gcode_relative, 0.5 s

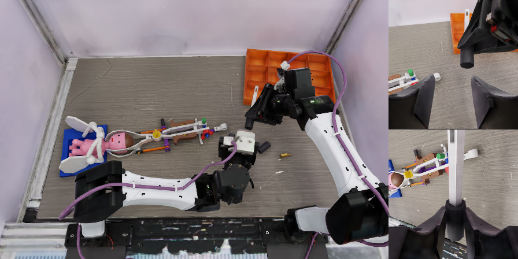R 310 -178 212, 54 43 -72, -10 -82 -57, 24. L 220 -127 239, 98 -21 -2, -21 -98 3, 47. Camera -162 -9 962, 49 1 -87, -1 -100 -2

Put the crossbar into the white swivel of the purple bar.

T1 G91 G1 X-8.3 Y10.7 Z10.1 A1.6 B-1.1 C2.1 S0.0
T2 G91 G1 X0.0 Y0.0 Z0.0 A0.0 B0.0 C0.0 S47.5
